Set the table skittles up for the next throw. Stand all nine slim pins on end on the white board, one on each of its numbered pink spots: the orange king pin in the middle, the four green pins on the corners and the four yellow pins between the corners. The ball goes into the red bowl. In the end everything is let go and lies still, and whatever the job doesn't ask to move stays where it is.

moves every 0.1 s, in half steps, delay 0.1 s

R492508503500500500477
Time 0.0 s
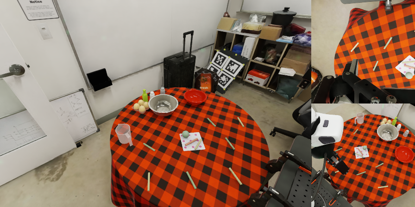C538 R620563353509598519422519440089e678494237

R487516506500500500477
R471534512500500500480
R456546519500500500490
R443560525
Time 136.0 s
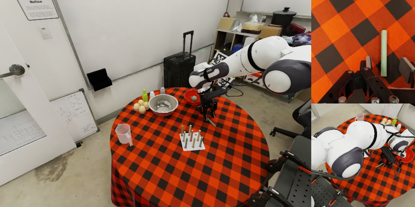C538 R583668421520587454407502463049e610550354

R502524502
R502524500
R502526500
R502524500
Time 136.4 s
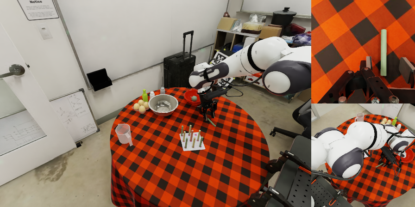C538 R583669421519587454407501463049e610551354

R502518502
R502508502
hold
hold
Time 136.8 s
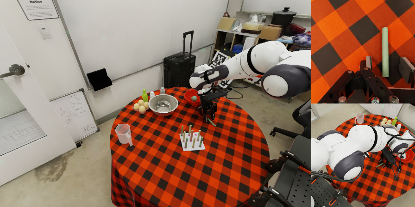C538 R583672421517586453407499464049e611554354

hold
hold
hold
hold
hold
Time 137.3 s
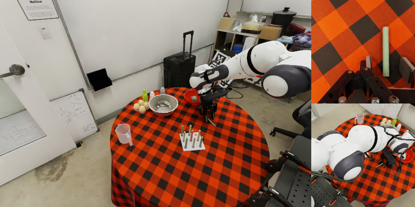C538 R583672421517586453407499464049e611555354

R500500498502498498460
R500500498502498498460
R498500498502500498460
R495502497500500500464
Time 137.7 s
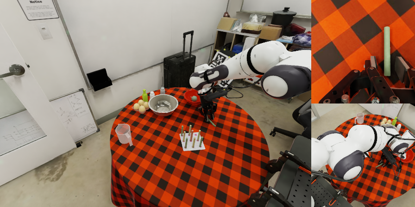C538 R583671422518586453407500464031e611554354

R497502496500500500473
R500504498500500500484
R502504498500502500492
R502504498500502500492
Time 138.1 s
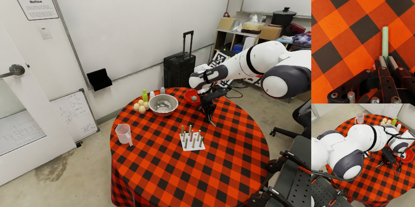C538 R583671421519586453407500463008e610554354

R502504498500502500492
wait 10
R502492498
R502480498
R499462496501494510492
R495446495503486520492
R491436493505474532492
R490430487506468538492
R489432481504464544492
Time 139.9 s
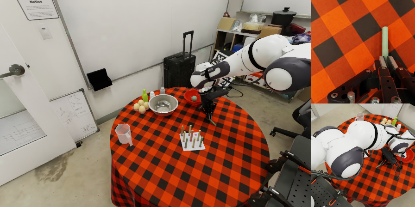C538 R582668422515589457410494456008e611547354

R490436475505464546492
R490440471505462546492
R487444470507462546492
R483448468507462546492
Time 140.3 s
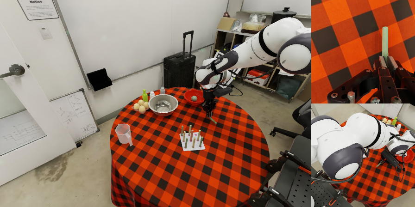C538 R581663421503592461423477441008e614534353

R479452469507462547492
R479456469509462547492
R478460471509460547492
R478462471511460547492
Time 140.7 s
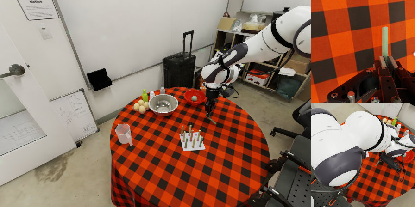C538 R577660417489592463442464427008e620525352

R476462473511460547492
R476462475511462547492
R476462477511462545492
R477464481513462545492
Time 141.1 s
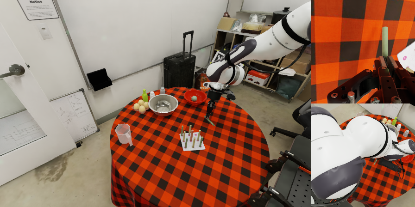C538 R574658412476589462466456417008e627521353

R477464481513462547492
R475466483513462547492
R475466483513462547492
R476466485513462547492
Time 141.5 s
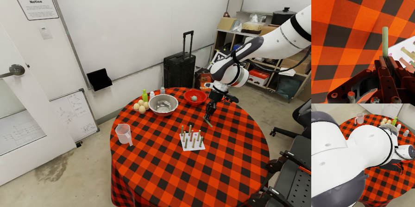C538 R570656408464584459493454411008e634520354

R474470488513462547492
R474472486511462547492
R472474486509462549492
R472476486509462549492
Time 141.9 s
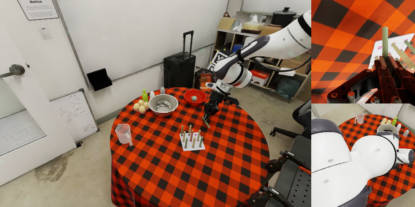C538 R567653404455578456519460410008e640521355

R472476488509462549492
R471474492507462549492
R469474496508462551492
R469476498510462551492
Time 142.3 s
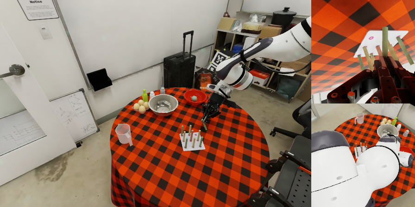C538 R564651398448569449543470415008e645524357

R472480500510462551492
R473486498510460551492
R473490498509460549492
R476502500508468541492
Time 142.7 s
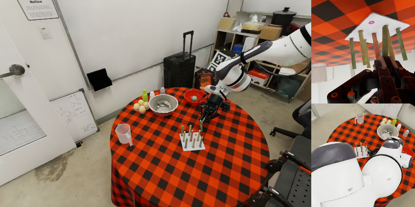C538 R559650394444558441563485424008e648531360

R478510501507476531492
R484510504505482523492
R489508510504488516492
R494504513506492511492
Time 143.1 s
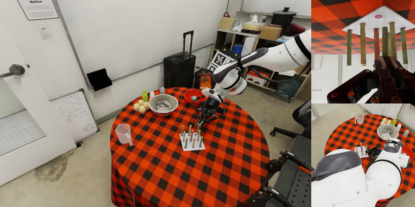C538 R555652391443551436573495431008e648538362

R498504516505494507492
R503506518505494505492
R503508520505496505492
R503510522505496505492
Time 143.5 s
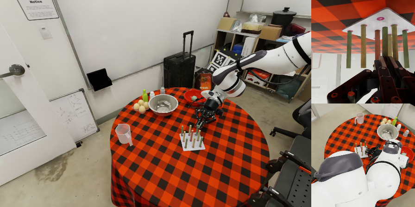C538 R555654390442550435573497432008e648541362

R503510522505496503492
R503508522505496503491
R503504522505494503491
R503500520507494503492
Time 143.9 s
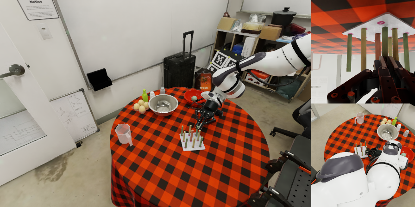C538 R554656390442549435573497432008e648543363

R503498520507494503492
R503496518505494503492
R503496518505494503492
R502496516504496501492
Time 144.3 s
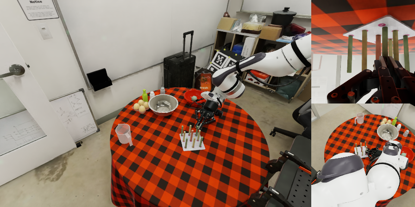C538 R555656391442550435574498432008e648543363

R501498510
R501498504
hold
hold
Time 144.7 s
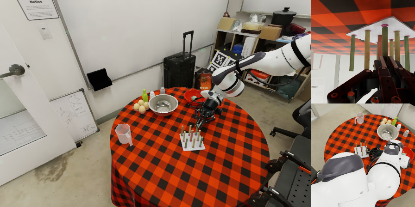C538 R555656393443551435575500434008e647544363

hold
R500502500
R499502504
R499502504
R498502502
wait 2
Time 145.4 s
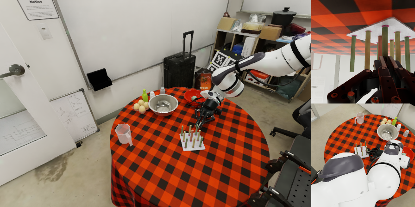C538 R555656393443550435575500434008e647544363

R500500500500500500531
R500500502500500500532
R500500502500500500531
R500500500500500500521
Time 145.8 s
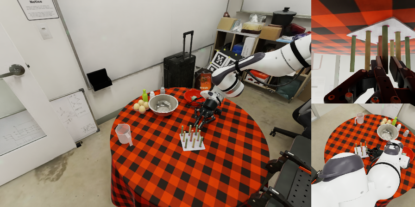C538 R555656393443550435575500434023e647545363

R503494504500500500511
R505486505
R512470512
R519454517
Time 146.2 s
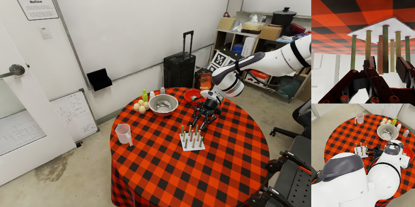C538 R555656394443550435575500434039e647544363

R526434524
R535416529
R537414531
R538416527
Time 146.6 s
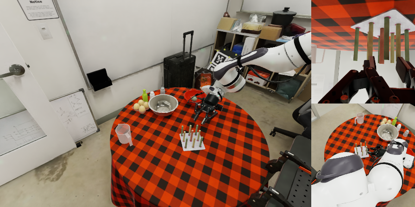C538 R557649398442550435575501434039e648542363

R531434518
R524448511
R516466502
R512478496
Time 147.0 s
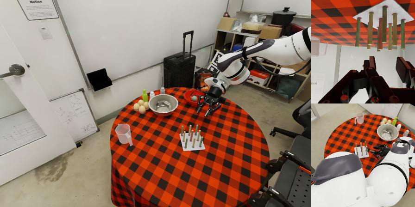C538 R560640402443550435575501434039e650537362

R507486495
R507488493
R507488495
R507488495
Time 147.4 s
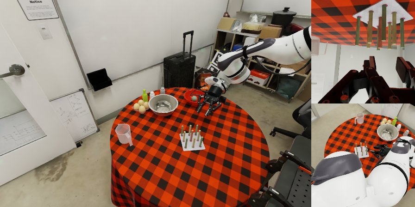C538 R561639402443550435575501434039e650537361

R507488495
R507488493
R505490493
R503494495
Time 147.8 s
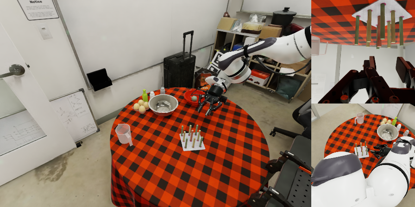C538 R561638402443550435575500434039e651536361

hold
hold
R496504501
R496504503
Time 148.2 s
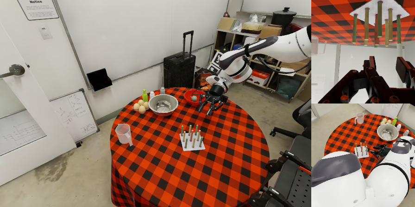C538 R562637401443550435575499434039e652534361

R497504505
R497502505
R497504505
R497504505
R497504505
R498504502
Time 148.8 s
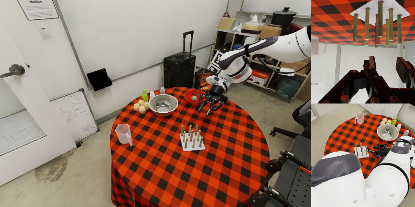C538 R562637401443550435575499434039e652534361

hold
hold
hold
hold
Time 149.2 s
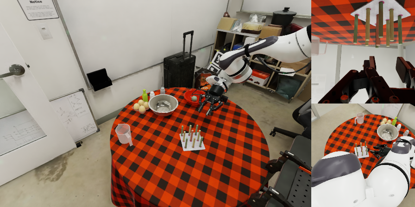C538 R562637401443550435575499433039e652534361

hold
hold
hold
hold
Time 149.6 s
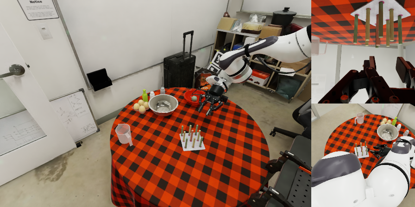C538 R562637401443550435575499433039e652534361

hold
hold
hold
hold
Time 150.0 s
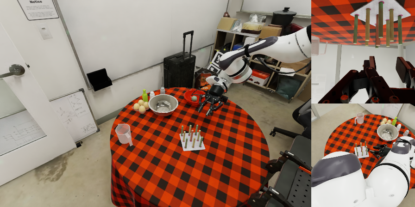C538 R562638401443550435575499433039e652535361

done
